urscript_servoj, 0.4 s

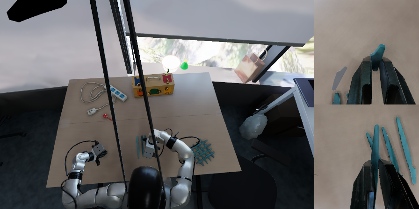R joints -88 -26 72 20 7 -22 83, 238 26 70, -25 17 -95, 20 97 12, 8. L joints 33 83 21 1 -43 6 -56, 198 296 43, 40 -46 -79, -75 -66 0, 9. Camera 42 -28 1021, 47 3 -88, 9 -100 1
servoj([-1.5296, -0.4571, 1.2575, 0.3409, 0.1200, -0.3755, 1.4515]) # right
rq_move(229) # right
servoj([0.5778, 1.4538, 0.3610, 0.0239, -0.7466, 0.1114, -0.9832]) # left
rq_move(226) # left

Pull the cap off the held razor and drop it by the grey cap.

servoj([-1.5759, -0.3089, 1.4989, 0.4958, -0.1720, -0.7045, 1.2735]) # right
rq_move(255) # right
servoj([0.0005, 1.5674, -0.1453, 0.5256, -0.6317, 0.2931, -1.1208]) # left
rq_move(255) # left
